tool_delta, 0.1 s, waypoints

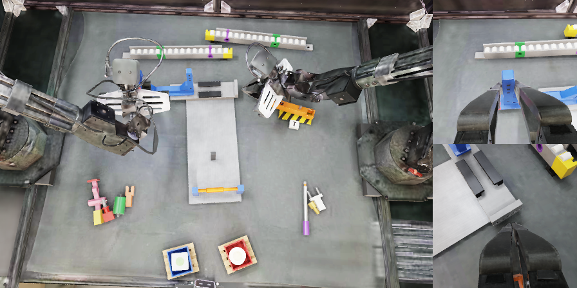R 87 751 381, -66 67 34, 44 -1 90, 0. L -173 676 366, -5 50 87, 100 1 5, 14. Camera 784, 1 96 29, 100 -1 0

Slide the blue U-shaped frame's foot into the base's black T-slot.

R503499503500499500500 L497507502500498499486
